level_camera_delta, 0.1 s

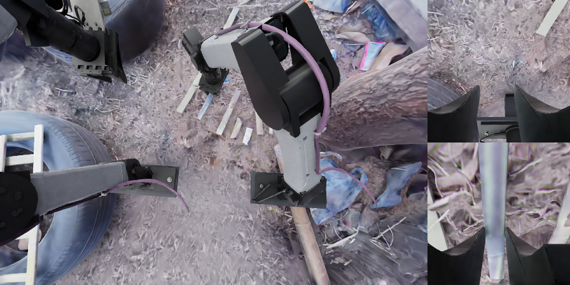R -33 591 294, 7 97 22, 90 3 -43, 23. L -281 388 243, 2 96 28, 100 0 -7, 41. Camera 639, -4 99 16, 100 4 0

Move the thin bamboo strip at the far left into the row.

R505522490498500494477 L500500500500500500501
